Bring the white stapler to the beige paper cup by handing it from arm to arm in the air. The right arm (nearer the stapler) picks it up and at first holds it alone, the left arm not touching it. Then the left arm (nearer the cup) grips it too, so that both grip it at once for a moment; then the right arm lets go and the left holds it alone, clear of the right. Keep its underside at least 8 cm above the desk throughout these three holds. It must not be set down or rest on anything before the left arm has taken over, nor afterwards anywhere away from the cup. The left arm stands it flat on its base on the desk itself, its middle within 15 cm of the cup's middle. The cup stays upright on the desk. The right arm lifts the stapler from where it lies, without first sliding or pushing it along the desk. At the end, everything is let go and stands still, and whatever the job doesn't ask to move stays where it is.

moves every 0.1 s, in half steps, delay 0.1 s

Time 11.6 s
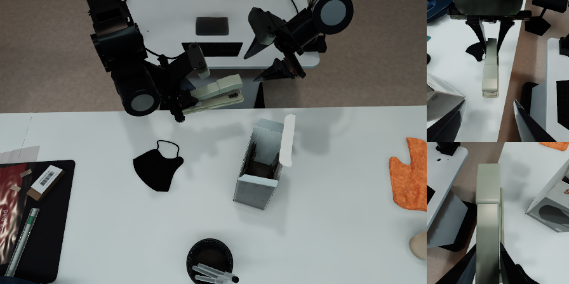C563 R490638349567571522528502404025 L518624358428566479471499596065

hold
hold
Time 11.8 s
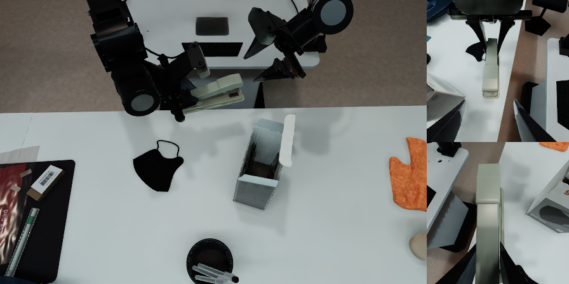C563 R490638349567571522528502404025 L517624358428566479471499596065

hold
hold
hold
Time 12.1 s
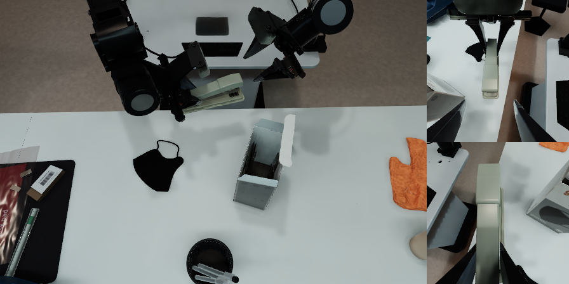C563 R490637349567571522528502404025 L517624358428566479472499596065

L488512496
L474524489
L466536483
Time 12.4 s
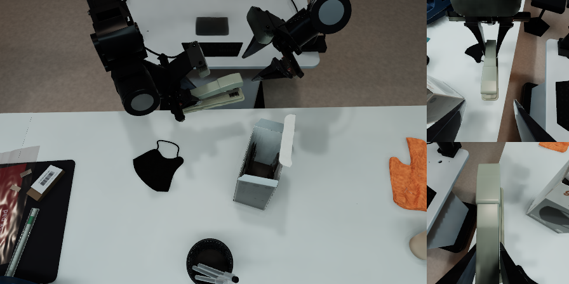C563 R490637349567571522528502404025 L515625358427565480473499596065

L472538481
L476530481
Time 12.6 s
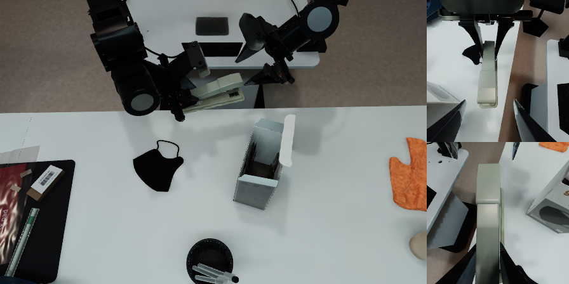C563 R490637349567571522528502404025 L511628357427565481473498596065

L482524484
L486522488
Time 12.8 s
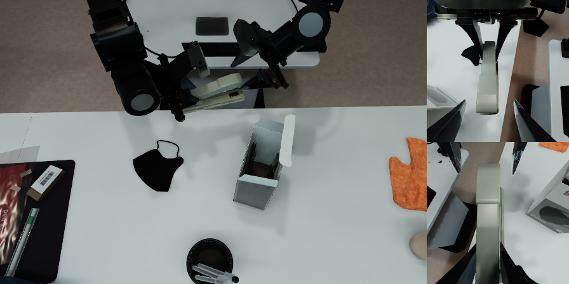C563 R490637349567571522528503404025 L509630356427565481473498596065

L490520490
L490518490
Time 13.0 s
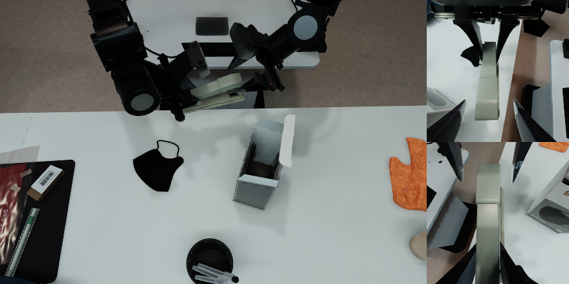C563 R490637349567571522528503404025 L508631356427565480473498596065

L492518490
L492518490
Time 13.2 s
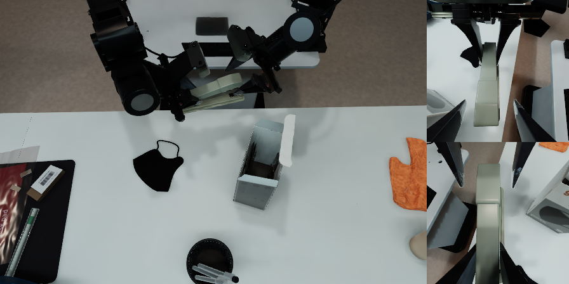C563 R490637349567571522528503404025 L507632356427565480473498596065

L492518490
L496516492
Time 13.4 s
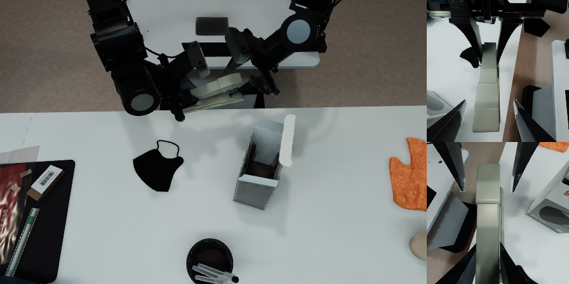C563 R490637349567571522528503404025 L506633355427565480473498596065

L500512494498498498460
L502508494498498498460
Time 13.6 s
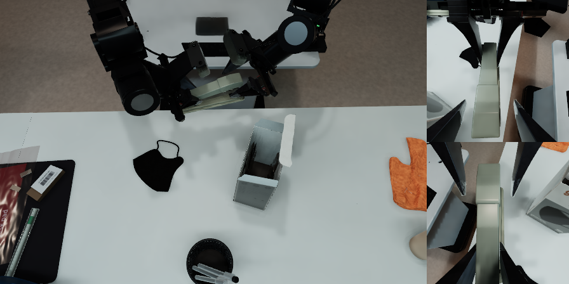C563 R490637349567571522528503404025 L506634355427565480473498596050

L502508494500498498460
L502508494500498498469
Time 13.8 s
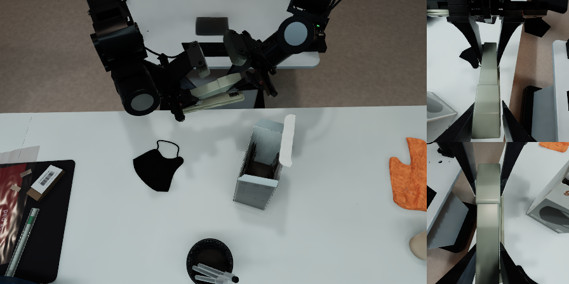C563 R490637350567571522528503404025 L506634355427565480472499596028

L502506496500498498473
L502506498500498498473
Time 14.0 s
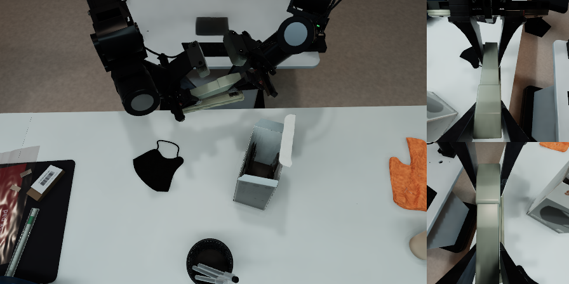C563 R490638350567571522528503404025 L506634355427565480473499596028

L502506496500498498473
L502506496
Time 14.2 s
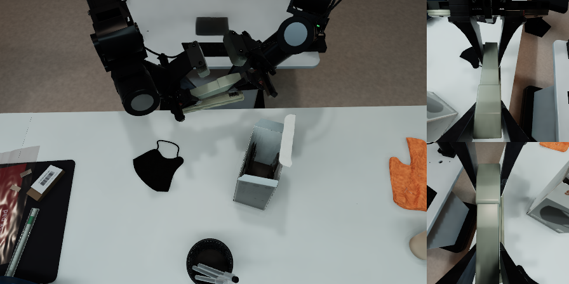C563 R490638350567571522528503404025 L505634355427565480473499596028

L502504498
L504504498
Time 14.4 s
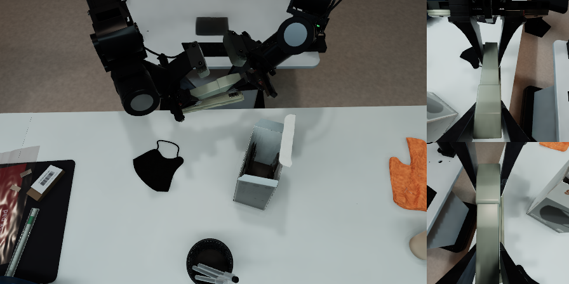C563 R490638349567571522528503404025 L505634354427565480472499596028

L504504498
L502504498
L502504498
L502502498
L502502500
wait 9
R500500500500500500539
R500500500500500500539
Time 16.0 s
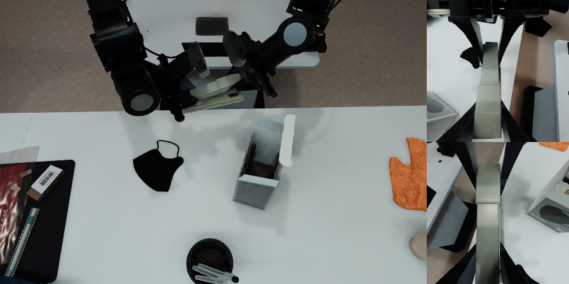C563 R491637350568570522529502404032 L506635354429567479471499596028

R496504498498500502531 L496496502
R486516492498502510511 L482472504494512514490
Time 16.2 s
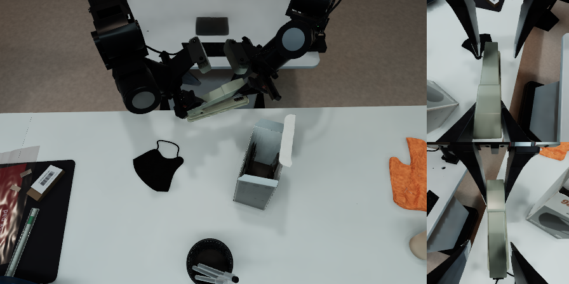C563 R492635350570568523530502404062 L508639354433571478467498594028

R486518494498502510500 L480470504494512514490
R488514496498502508500 L484476504496508512490
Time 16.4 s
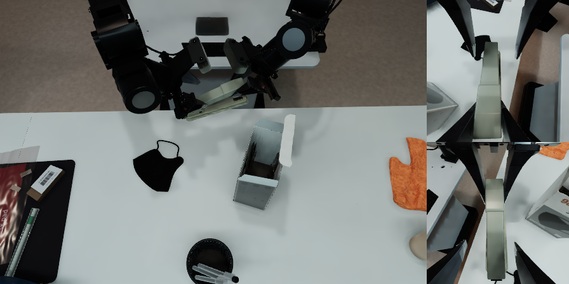C563 R492636350568570522529501404063 L507637354430569479470498595028

R492510498 L490484502496504508490
R496506498 L496492502
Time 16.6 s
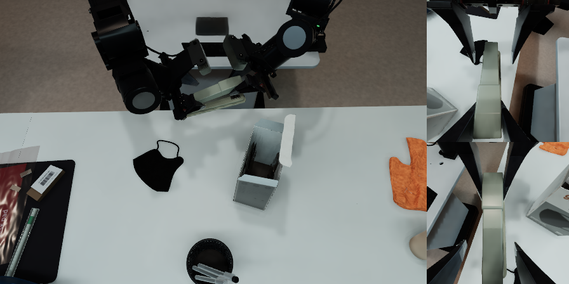C563 R491637350567571522529502404063 L506635354428567479471499596028

R484490498 L508498504
R472476497 L518502508
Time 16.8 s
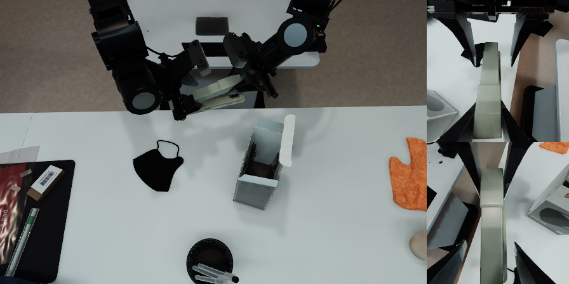C563 R490637350567571522529502404063 L506635354427566479472499596028

R456464499500510496500 L536502513
R448460503502518492500 L548504517
